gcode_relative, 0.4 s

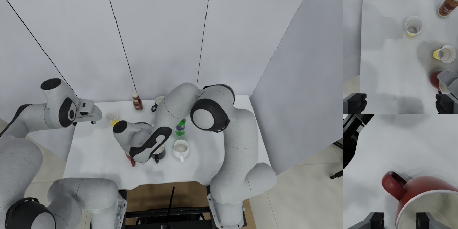R 237 160 80, -9 -7 -99, 74 66 -12, 34. L 324 370 314, 0 0 -100, 2 -100 0, 78. Camera -151 -41 1105, 53 -1 -85, -6 -100 -2

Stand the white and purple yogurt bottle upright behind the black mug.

T1 G91 G1 X0.4 Y-3.6 Z33.6 A0.0 B0.0 C0.0 S33.9
T2 G91 G1 X0.0 Y0.0 Z0.0 A0.0 B0.0 C0.0 S77.7
